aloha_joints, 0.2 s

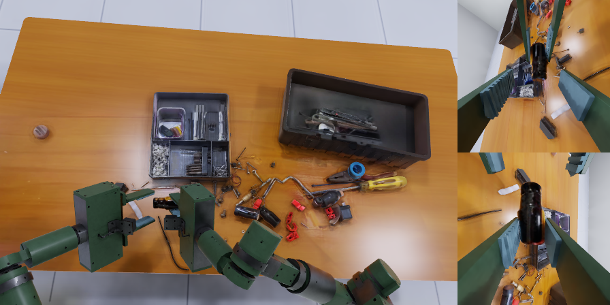R joints 135 -83 -137 -111 21 92 -34, 446 -28 128, 61 36 -70, 77 -6 64, 28. L joints -107 -75 150 -126 -14 65 40, 439 33 149, 42 -71 -56, -76 6 -64, 59. Camera 242 -58 918, 37 -12 -92, -9 -99 9
[-1.865, -1.317, 2.611, -2.202, -0.253, 1.138, 0.692, 0.69, 2.355, -1.451, -2.393, -1.936, 0.373, 1.605, -0.597, 0.33]

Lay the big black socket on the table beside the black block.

[-1.865, -1.326, 2.611, -2.183, -0.256, 1.126, 0.699, 0.67, 2.355, -1.451, -2.393, -1.936, 0.373, 1.605, -0.598, 0.00]
